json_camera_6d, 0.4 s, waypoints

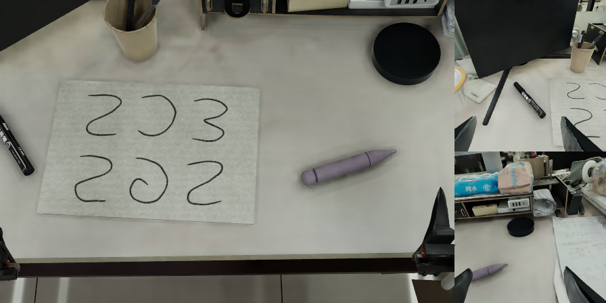R 286 55 744, 1 -82 57, 100 5 5, 86. L -316 72 761, -3 -82 57, 100 -3 1, 79. Camera 853, -2 -41 -91
{"right": {"position": [0.286, 0.055, 0.744], "rotation": [0.069, -0.568, -0.820, 0.998, 0.048, 0.051], "gripper": 0.086}, "left": {"position": [-0.316, 0.072, 0.761], "rotation": [-0.005, -0.566, -0.824, 0.999, -0.030, 0.015], "gripper": 0.079}}

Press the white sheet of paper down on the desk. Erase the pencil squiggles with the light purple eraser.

{"right": {"position": [0.262, 0.028, 0.756], "rotation": [0.237, -0.632, -0.738, 0.939, 0.344, 0.007], "gripper": 0.076}, "left": {"position": [-0.299, 0.055, 0.779], "rotation": [0.134, -0.615, -0.777, 0.958, 0.282, -0.058], "gripper": 0.056}}
